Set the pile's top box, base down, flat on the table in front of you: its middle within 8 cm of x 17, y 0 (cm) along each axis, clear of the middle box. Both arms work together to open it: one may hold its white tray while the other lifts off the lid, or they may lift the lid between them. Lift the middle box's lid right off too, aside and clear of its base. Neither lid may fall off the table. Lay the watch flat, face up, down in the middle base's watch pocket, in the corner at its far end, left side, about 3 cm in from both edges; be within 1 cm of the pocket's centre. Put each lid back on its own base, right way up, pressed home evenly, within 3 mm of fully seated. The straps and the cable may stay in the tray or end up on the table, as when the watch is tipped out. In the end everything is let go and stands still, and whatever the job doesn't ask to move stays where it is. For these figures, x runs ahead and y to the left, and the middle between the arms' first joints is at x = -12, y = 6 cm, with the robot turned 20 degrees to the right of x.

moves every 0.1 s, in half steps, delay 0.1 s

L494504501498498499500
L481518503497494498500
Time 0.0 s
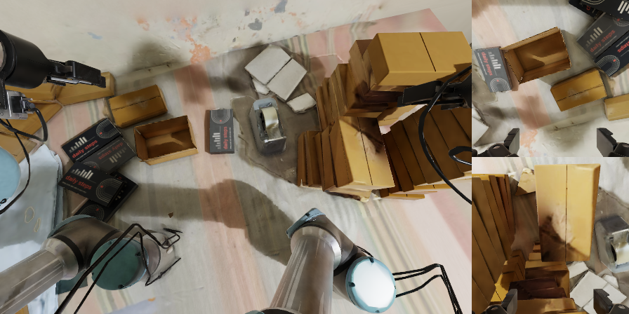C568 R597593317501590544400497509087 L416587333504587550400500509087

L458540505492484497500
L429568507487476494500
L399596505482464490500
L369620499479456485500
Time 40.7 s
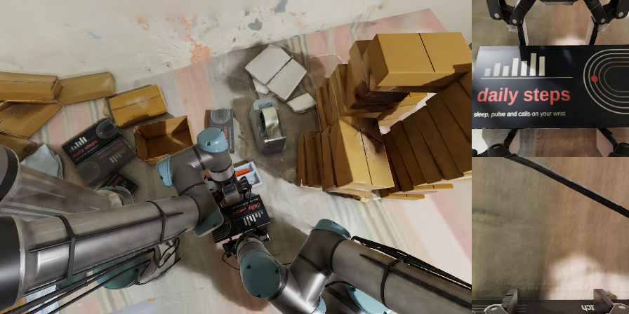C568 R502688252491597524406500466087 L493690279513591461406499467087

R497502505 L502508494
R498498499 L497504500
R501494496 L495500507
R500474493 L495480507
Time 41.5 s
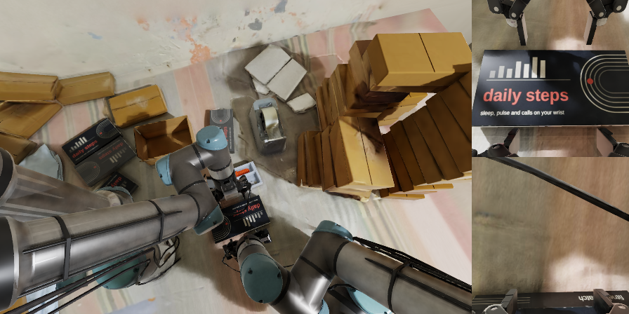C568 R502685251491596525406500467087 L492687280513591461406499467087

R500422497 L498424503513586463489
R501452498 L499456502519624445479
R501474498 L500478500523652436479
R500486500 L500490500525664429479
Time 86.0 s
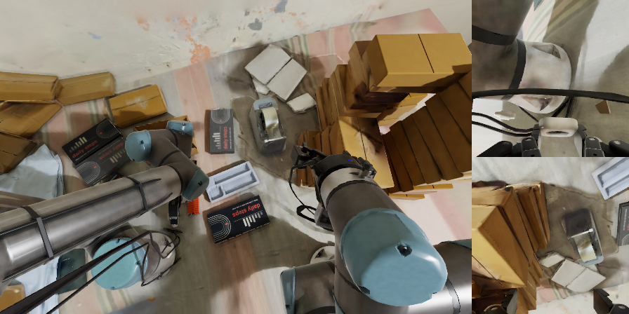C568 R549609299518571568403499526087 L442677265481561423482575563042

L392528561533520610490
L391522576542524612490
L398516587548528609490
L409508595554530601490
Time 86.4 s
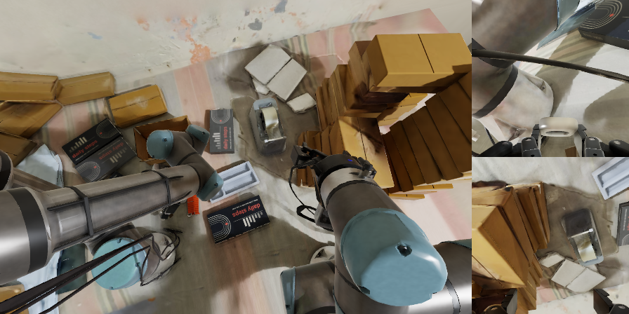C568 R549609299518571568403499526087 L430680271449554432458553574042

L425504597555532589490
L440500593552532575490
L457498582544528560490
L471498563534522543490
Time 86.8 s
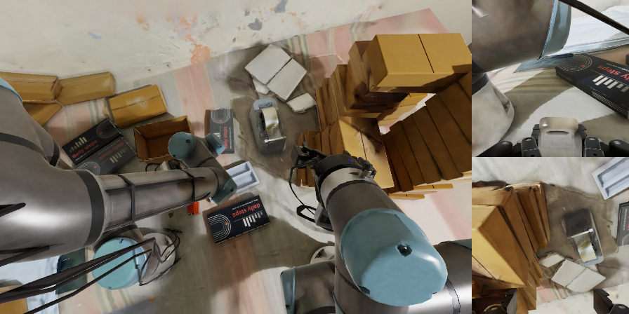C568 R549609299518571568403499526087 L420681282423541451454518587042

L483498542522514528490
L490498525513508516490
L495500514507504507490
L498500506
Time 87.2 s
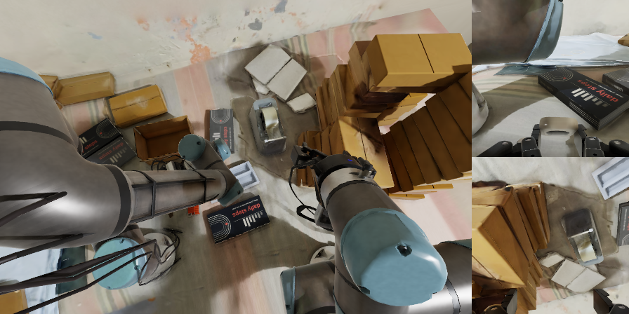C568 R549609299518571568403499526087 L417681288415535461459501591042

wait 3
L499504502
L499508502
L497510500
L498512499
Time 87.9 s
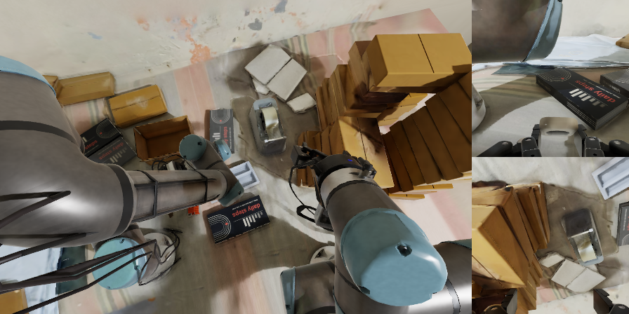C568 R549609299518571568403499526087 L417681289414535462460500592042

L498512499
L498512499
L498512499
L498510499
